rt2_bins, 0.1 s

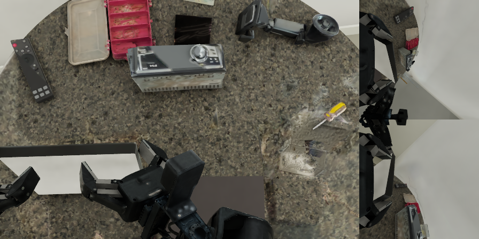R 325 116 240, 78 58 -22, 41 -75 -52, 107. L 322 251 241, 73 -64 -23, -47 -72 51, 107. Camera 150 6 910, 31 -1 -95, -4 -100 0

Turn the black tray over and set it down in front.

0 130 115 128 127 119 129 0 129 116 128 127 118 127 0
